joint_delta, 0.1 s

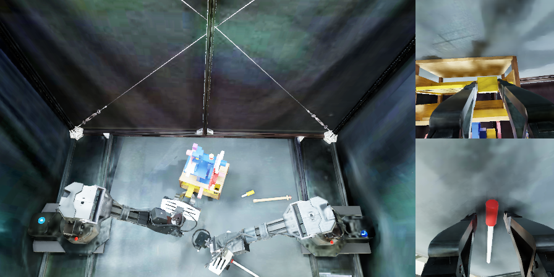R joints 11 25 9 10 66 36, -113 -101 14, -12 -22 -97, 87 -49 0, 33. L joints -4 18 28 61 52 60, 125 63 56, 67 -22 -71, 31 95 0, 24. Camera -214 21 1231, 45 -3 -89, 0 -100 3

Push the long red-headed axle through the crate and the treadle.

R500500500500500500470 L500500500500500500489
